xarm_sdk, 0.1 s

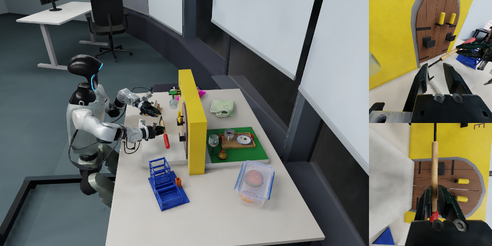R 344 -57 148, 80 54 -26, 27 7 96, 11. L 317 65 157, 79 -57 -25, -56 -82 8, 29. Camera 367 -1108 909, 6 82 -57, 100 -8 0
right.set_servo_cartesian([343.8, -56.6, 148.1, 105.0, -5.1, 122.4])
right.set_gripper_position(110)
left.set_servo_cartesian([317.4, 64.8, 157.4, 161.5, -74.7, -16.6])
left.set_gripper_position(292)

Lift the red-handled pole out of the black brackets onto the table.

right.set_servo_cartesian([330.9, -52.9, 133.4, 112.2, -9.0, 122.7])
right.set_gripper_position(0)
left.set_servo_cartesian([339.5, 41.7, 176.7, 166.0, -74.7, -21.5])
left.set_gripper_position(290)
